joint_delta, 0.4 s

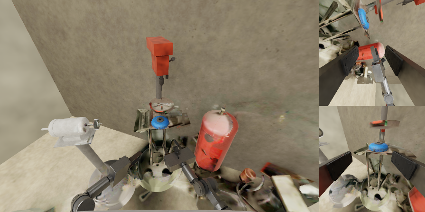R joints 111 -92 -114 -63 20 1 -14, 613 -58 962, 92 38 -13, 38 -92 0, 82. L joints -70 -96 117 -118 -24 29 -36, 491 131 1005, 76 -62 -19, -3 -32 95, 54. Torso joints 400. Base. Camera 55 1 1673, 81 1 -58, 0 -100 -1

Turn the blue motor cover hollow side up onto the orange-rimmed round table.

R500500500500500500500501 L500500500500500500500501 B520501500
